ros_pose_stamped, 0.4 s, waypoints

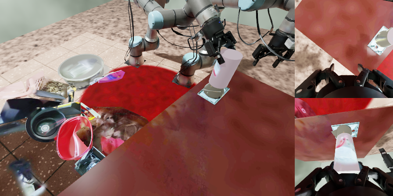R 347 482 482, 29 75 -59, -93 37 2, 84. L 151 641 391, -1 0 -100, 39 -92 -1, 87. Camera 957 468 822, -56 -35 -75, -53 85 0
right_pose: {position: {x: 0.3468, y: 0.4821, z: 0.4819}, orientation: {x: -0.496, y: 0.742, z: 0.261, w: 0.368}}
right_gripper: {position: 0.0845}
left_pose: {position: {x: 0.1514, y: 0.6405, z: 0.3910}, orientation: {x: -0.980, y: -0.200, z: 0.005, w: 0.003}}
left_gripper: {position: 0.0869}

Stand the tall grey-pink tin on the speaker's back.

right_pose: {position: {x: 0.3467, y: 0.4812, z: 0.4775}, orientation: {x: -0.495, y: 0.744, z: 0.259, w: 0.366}}
right_gripper: {position: 0.0441}
left_pose: {position: {x: 0.1512, y: 0.6406, z: 0.3910}, orientation: {x: -0.980, y: -0.200, z: 0.005, w: 0.003}}
left_gripper: {position: 0.0876}
